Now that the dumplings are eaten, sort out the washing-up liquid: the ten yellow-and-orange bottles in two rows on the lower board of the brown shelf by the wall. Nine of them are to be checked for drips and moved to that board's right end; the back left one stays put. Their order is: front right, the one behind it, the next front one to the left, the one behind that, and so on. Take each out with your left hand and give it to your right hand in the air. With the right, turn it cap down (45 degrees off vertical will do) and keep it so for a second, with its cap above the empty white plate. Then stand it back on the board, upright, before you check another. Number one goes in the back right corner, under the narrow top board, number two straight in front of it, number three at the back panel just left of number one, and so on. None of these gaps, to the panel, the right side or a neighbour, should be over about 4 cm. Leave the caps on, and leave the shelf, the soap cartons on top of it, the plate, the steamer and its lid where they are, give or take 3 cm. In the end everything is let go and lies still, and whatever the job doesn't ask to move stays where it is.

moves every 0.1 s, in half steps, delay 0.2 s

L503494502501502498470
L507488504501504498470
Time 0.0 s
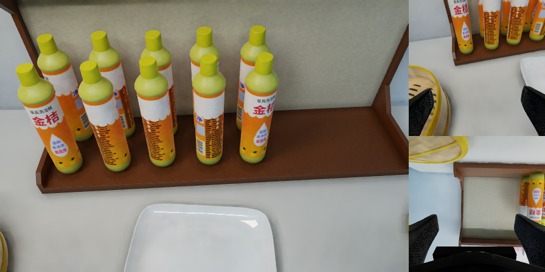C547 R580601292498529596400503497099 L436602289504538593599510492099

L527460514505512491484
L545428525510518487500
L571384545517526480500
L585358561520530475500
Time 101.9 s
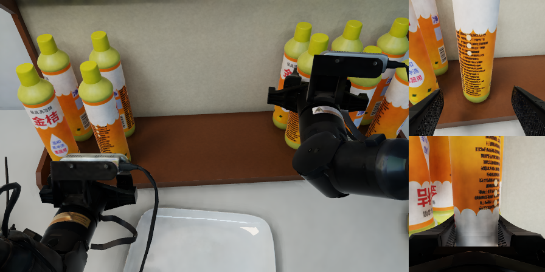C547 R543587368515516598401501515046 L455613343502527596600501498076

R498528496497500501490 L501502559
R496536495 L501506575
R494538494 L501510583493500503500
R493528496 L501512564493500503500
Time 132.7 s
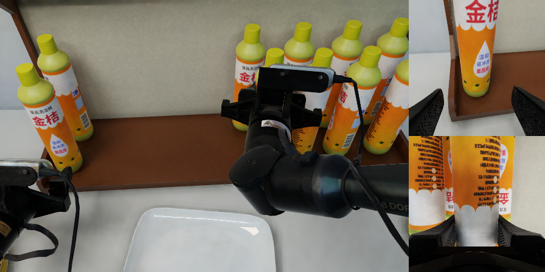C547 R527590364519521596402501519046 L430614340505530595600500494076

R491476515509492496490 L501492510
R491476511509492496490 L501492510
R491476511509492496490 L501492510
R494474510508494498490 L501492510
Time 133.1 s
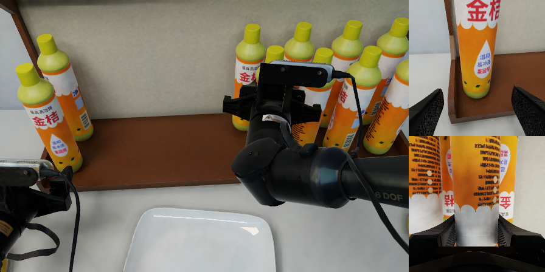C547 R526590366518521596402501518046 L430614341505529595600500495076

R494476510508494498490 L501494505
R495478509508496498490 L501496503
R497484505505496499490
R499488502
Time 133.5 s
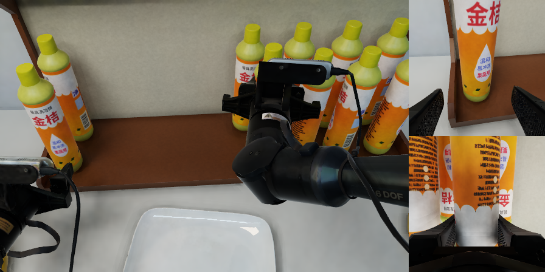C547 R526589367516518597401502516046 L430613341505528596600500494076

R500494500
hold
hold
R501500498 L501500505
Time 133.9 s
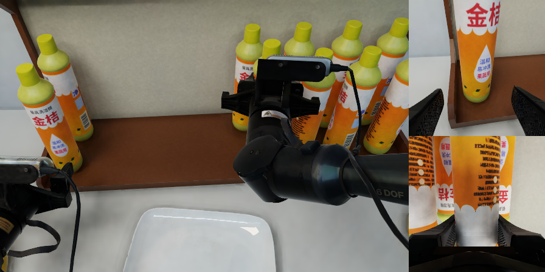C547 R525588367515517597401502515046 L430613342505528596600500494076

R501502498 L500500512
R499514497 L502502536
R500524496 L502506558
R500534496 L503508577
R501542494497502498490 L503510584
R501538494 L503510565494498499500
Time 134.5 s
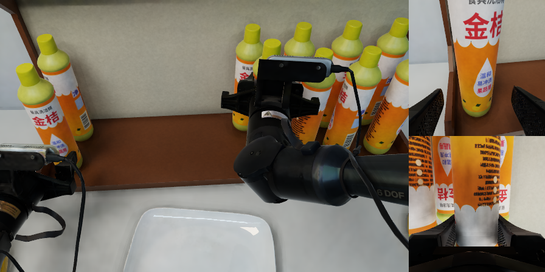C547 R525588367514517598401500514046 L431612351506526596600501494076

R503528495 L502512543494498499500
R503518495 L499512521495498497500
R503514495 L499510506495498497500
R503514495499502497523 L499508502495498497460
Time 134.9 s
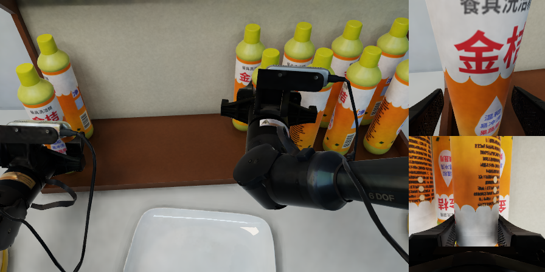C547 R525592367514518597401500514046 L432613360505526596600501494076

R503514495499502497523 L498508499497498498460
R503514495499502497518 L498506499497498498460
R498526496494498499500 L498506499497498498460
R495532497491498499500 L498506499497498498460
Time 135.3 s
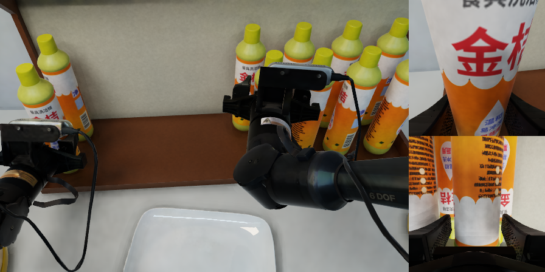C547 R527589367517513598401500517067 L432613360505527596600501494043

R495530497491498499500 L498506499497500498460
R495528497491498499500 L499506497496500500460
R495526497492498498500 L499506497
R495518492494498499500 L499496497
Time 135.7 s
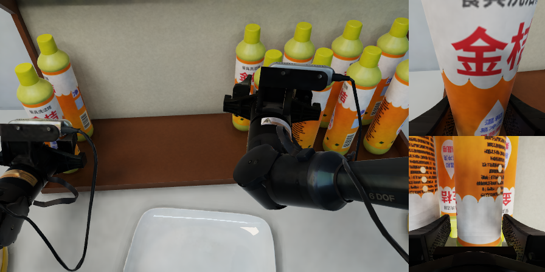C547 R526590367516514598401500516067 L431613361505527596600500495042

R497508486 L500488496
R493498461 L500464493
R492488437 L502440489
R490474412 L504436479
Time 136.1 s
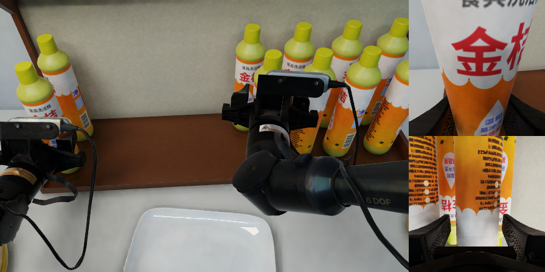C547 R525594363515519597401502514067 L431613360504533594600499496042

R492464402508504502500 L506430471513502501490
R494438426518498509500 L512430461521506501490
R498414454528490515500 L518432455523508500490
R497360489549470527500 L548434452526518499490
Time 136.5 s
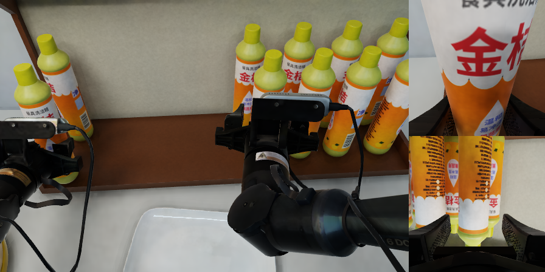C547 R521591349512517598401503512067 L432613353504540592600499496042

R494312510565452535500 L575432454529528499490
R485292493571430536516 L609430456530540497490
R474296466568414530516 L634432457530550497490
R463344422553404513508 L636424461530550497490
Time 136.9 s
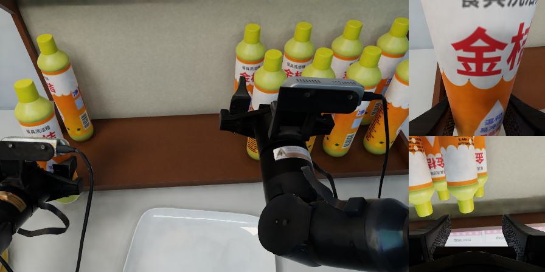C547 R520566349489488599402485487075 L440613342513541590599498486042

R460386392538400500500 L627416465529546494490
R466456367516404477500 L612380470529540492490
R473508355501410463500 L605354470524536491490
R493572358484426446500 L610370466522538490490
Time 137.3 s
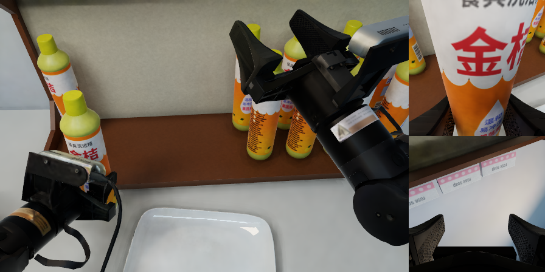C547 R515545335441466573425489435083 L460609334536538585592499462042

R509612365474438435500 L618394464522540490490
R527624394471460436500 L636422454522548490490
R538620418470476442500 L650434446521554489490
R532582451480490460500 L661434443520556486490
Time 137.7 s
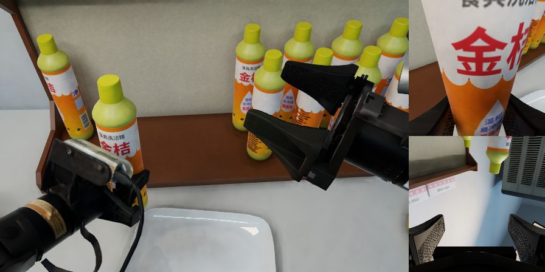C547 R515559312411497546454499411083 L477600327553538576583498444042

R524548475488498477500 L667436440519558484490
R514518492496500491500 L647438447518552483490
R510502499 L629440454518546483490
R508494502 L591438469517532480490
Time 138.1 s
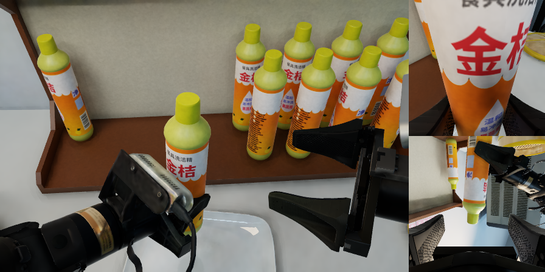C547 R519571305410517540459498409083 L502599316574538556561499421042

R505492503 L565436481517522480490
R503492502 L542434493515514479490
R503490502 L529434499515510479490
R503490499 L525434501514508481490
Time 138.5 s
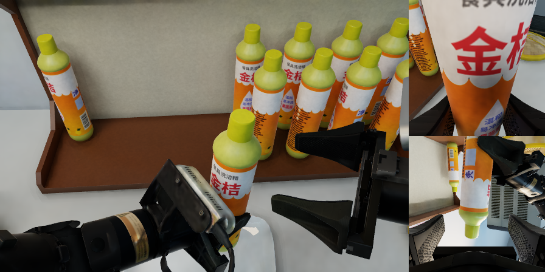C547 R520571305410518540459498409083 L509600312578538549554499416042

R502492501 L523436500514508481490
R500494500 L523436500514508481490
R498496499 L523438500516508482490
R498496499 L520442498513508482490
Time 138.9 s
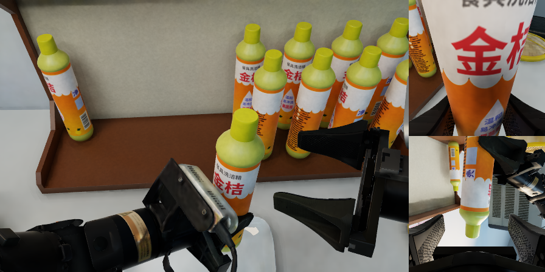C547 R520571306411517541458498409083 L510599313579537549553498415042

L514454497511506486490
L507470497508504491490
L503484499505502496490
L500494500
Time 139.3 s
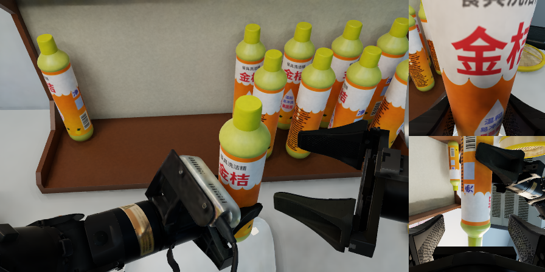C547 R520571305410517541458498409083 L512593312583528548550499414042

hold
hold
hold
hold
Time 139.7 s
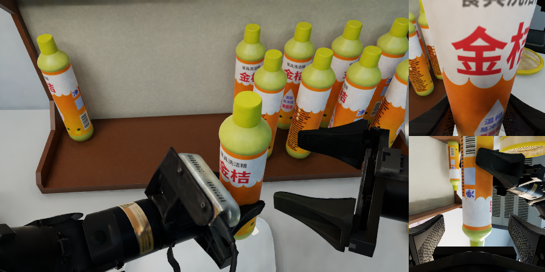C547 R520570306410517541458498409083 L513592312583527548550499413042

R495500501
R488500504
R466500517
R445504532
R434510544499506497500
R431512547498506496500
R449512537498506496500
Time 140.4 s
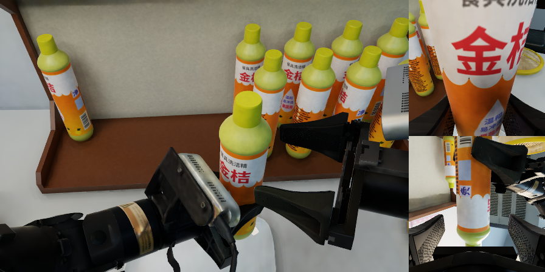C547 R512569308409516539460499408083 L513592312583527548550499413042

R467512527498506496500
R486512515498504496460
R494512510498504496460
R498512508498502496460
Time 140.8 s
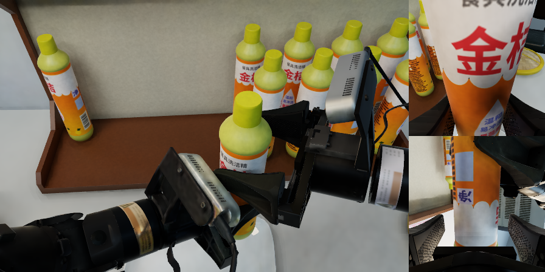C547 R505569312410516541459499409069 L513592312583527548550499413042

R499514506498502496460
R499514506498502496460
R499514506498502496460
R499514506497502498460
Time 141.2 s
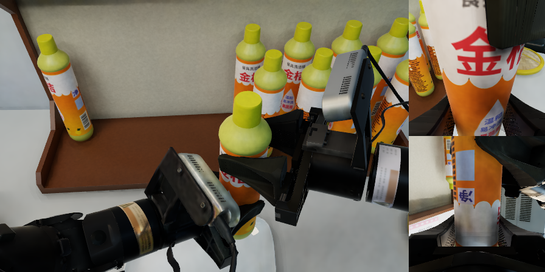C547 R505569312410516541459499409046 L513592312583527548550500413042

R500512504497502498460
R500510504
R501510503
R501508503 L501498498501500498536
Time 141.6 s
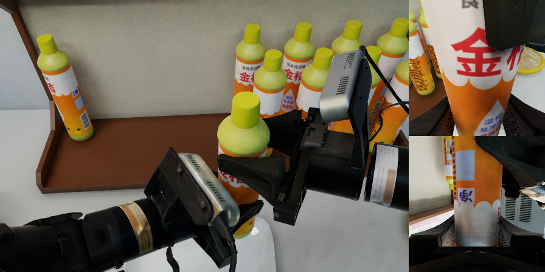C547 R505569312410516541459500409046 L512592313583528548550500414042

R502506501 L501498498501500498536
L501498498499500497529
R498478492506498506490 L497522498494498506509
R493452489512494512490 L491540499491498511500
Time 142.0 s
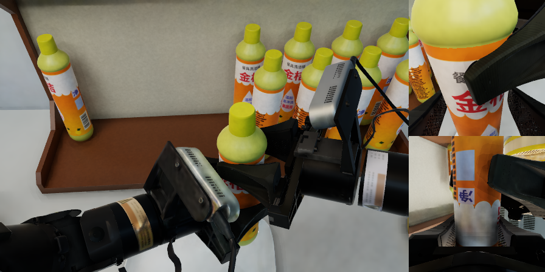C547 R506578314413525543455497411046 L514586313585521548549501413076

R494452491511494513490 L490540501491498511500
R494458491508494510490 L492534502492498509500
R496470495508496507490 L492530498493498508500
R498486499 L494522499494498506500
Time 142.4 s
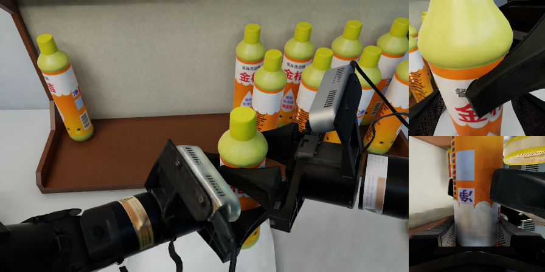C547 R505574313411521541457498410046 L514588313584523548549501413076

L480510490
L465502484
R500504500502500497490 L440494468
R500502500508500495490 L423486458
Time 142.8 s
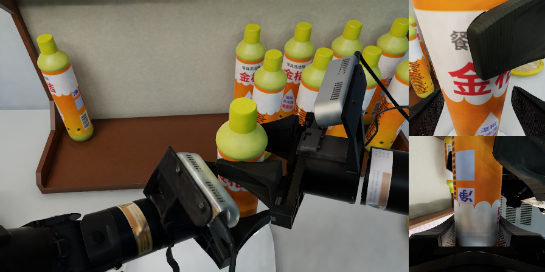C547 R505571313411518541458499409046 L511591311583527548550499414076

R496502500527496486490 L406486462501490498500
R492500498547494477490 L397488470501482498500
R487498494576488464490 L376496492499464502500
R483498494596486453490 L359504508498450503500
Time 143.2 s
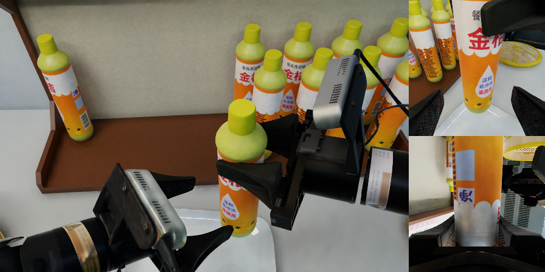C547 R504571312411518541461512409046 L495590306580528553556500417076

R483496494611484448490 L344514518494438506500
R486496496618482445490 L334520523493432508500
R491496499619482443490 L341518523492434505500
R494498499621482443490 L352518520492440505500
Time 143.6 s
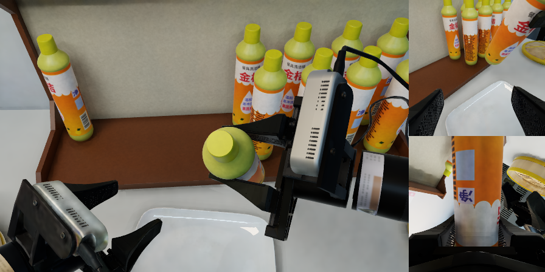C547 R502571311411518541481567429046 L470591309557531576580500440076

R497500501622482441490 L388514514493454503500
R499500502624480442490 L420510508496468502500
R499500502622480441490 L458504503499482502500
R500498500625480440490 L481500500499492502500
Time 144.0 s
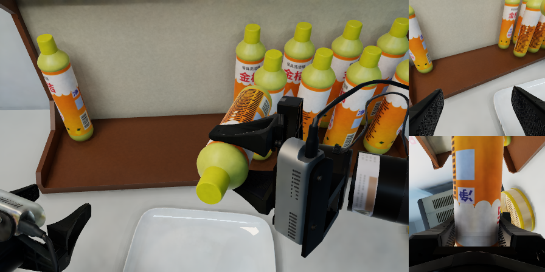C547 R501571311411518542513598485046 L449594312532535588594500466076

R498498499622480441490 L494498499
R498500499622480441490 L496498500
R498500499607482448490 L497496501
R498500499591484455490 L497494501
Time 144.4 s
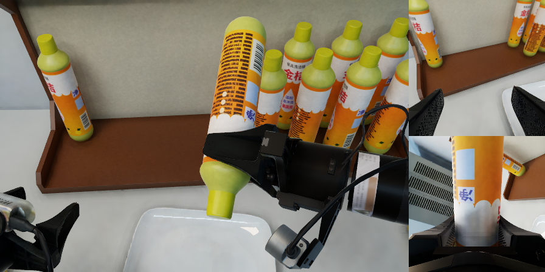C547 R501571311411518542539578549046 L447594312529536588595500469076

R498500499561490469490 L497496501
R498500499537494481490 L497496501
R500500500521496489490
R500500500511498493490
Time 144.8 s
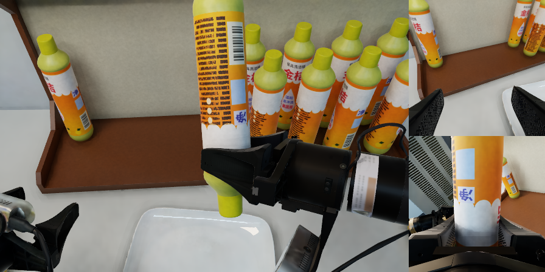C547 R501571311411518542546546576046 L447594312529536589595500469076

R500500500506500494490
R500500500505500496490
R500498500
hold
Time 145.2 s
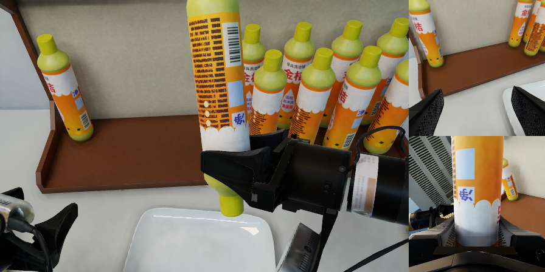C547 R501571311411518542546543578046 L447594312529536589595500469076

hold
hold
hold
hold
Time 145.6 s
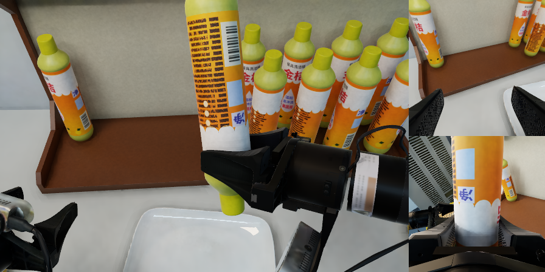C547 R501571311411519543546541579046 L447594312529536589595500469076

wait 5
R500500500496500502490
R500500500492500505490
R492486509473506521490
R484472518456510534490
R470442545434516563490
R460422567419520584490
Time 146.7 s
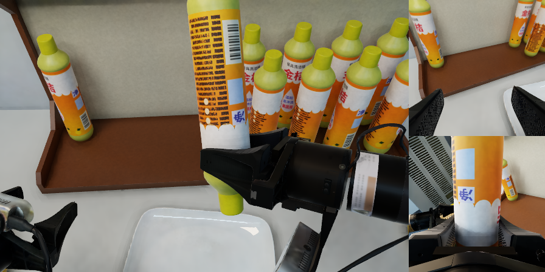C547 R500569312412516544545551573046 L447594312529536589595500469076

R460412588413524601490
R467406601412526610490
R480418610416526615490
R490432613417526618490
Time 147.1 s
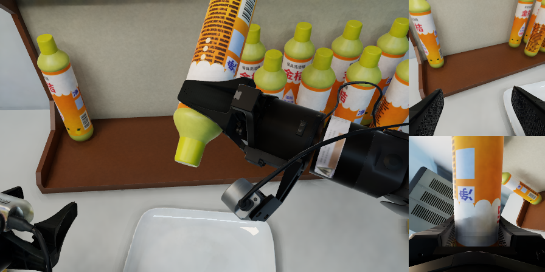C547 R493557325417496555517593532046 L447594312529536589595500469076

R502458611421528618490
R512478608424528618490
R521508600427532617490
R527530594429534616490
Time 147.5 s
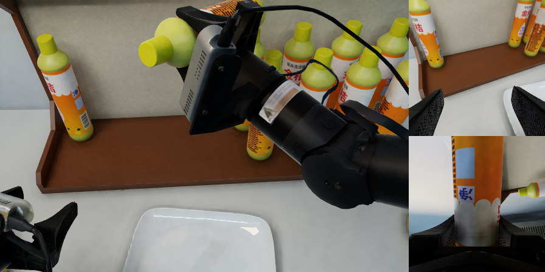C547 R491550344438481577456589487046 L447594312529536589595500469076

R529562579434538612490
R531584568435542608490
R529610553440546587490
R523626542444548569490
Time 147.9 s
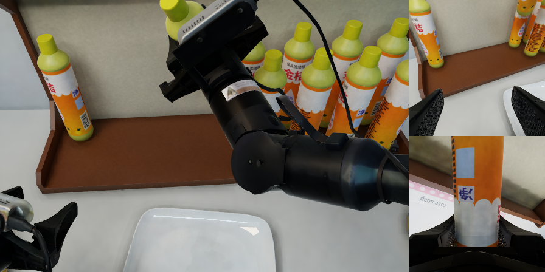C547 R494560359470489595409534476046 L447594312529536589595500469076

R517616545457540540490
R512600554466532517490
R509564571483518501490
R510534588493508496490
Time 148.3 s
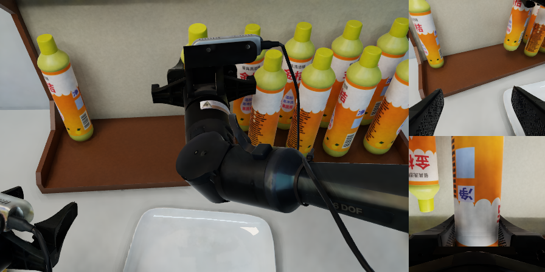C547 R496581365496514599400500495046 L447594312529536589595500469076

R513514594
R511506593
R506504571503496495490
R499504551503494495490
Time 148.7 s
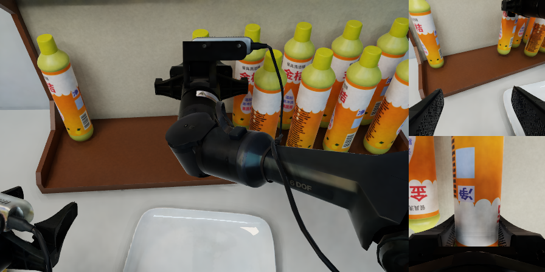C547 R498586379502518598400500502046 L447594312529536589595500469076

R495502527502494497490
R492498514502494497490
R492494509504494498490
R493492508505494496490
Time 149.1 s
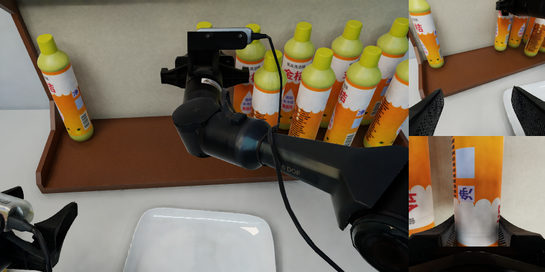C547 R498588385502518598400500502046 L447594312529536589595500469076

R494492506505494496490
R494494506504494498490
R497494505504494498490
R500496504
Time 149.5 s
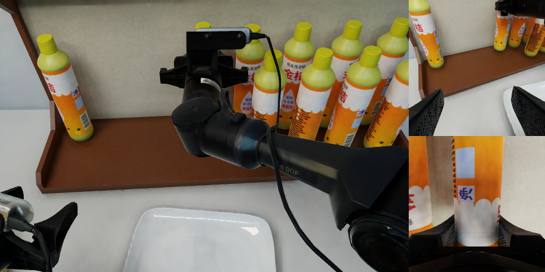C547 R498588385501518598400501501046 L447594312529536589595500469076

hold
hold
hold
hold
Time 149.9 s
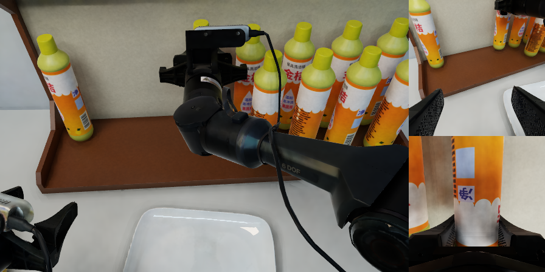C547 R497587386499516599400501499046 L447594312529536589595500469076

hold
hold
hold
hold
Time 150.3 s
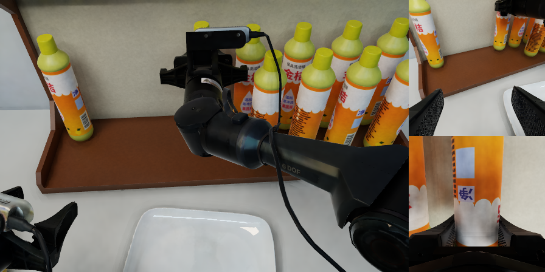C547 R498588386499517599400502499046 L447594312529536589595500469076

R500498500
R503500499
R503510499
R504520500498502499490
R507526500
R509532501
R509530501
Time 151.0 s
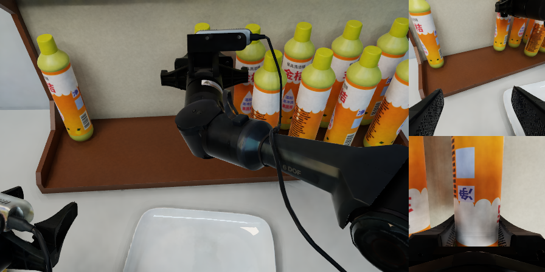C547 R498589386499517599400501499046 L447594312529536589595500469076

R508522502
R506520501
R506520501
R506520501497502498527
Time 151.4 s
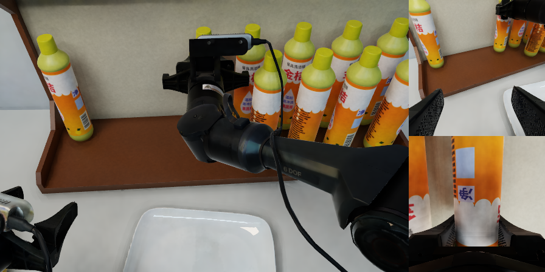C547 R498590386498516599400501498046 L447594312529536589595500469076

R506520501497502498527
R506520501497502498521
R502532501
R498534499494500499500
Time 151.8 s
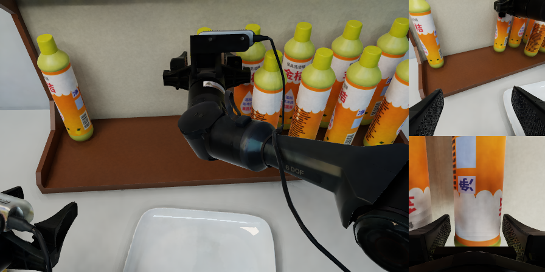C547 R499588386499514599400501499071 L447594312529536589595500469076

R498532499494500499500
R498530499494500499500
R499524495
R499514490
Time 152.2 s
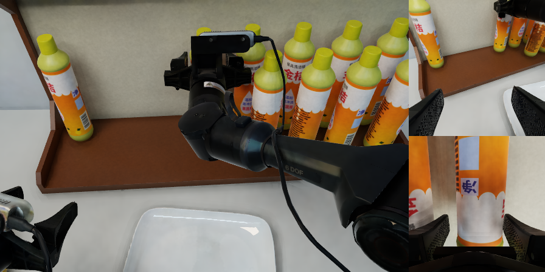C547 R499589386500515599400501500071 L447594312529536589595500469076

R498504468
R495494446
R495480420
R491470403
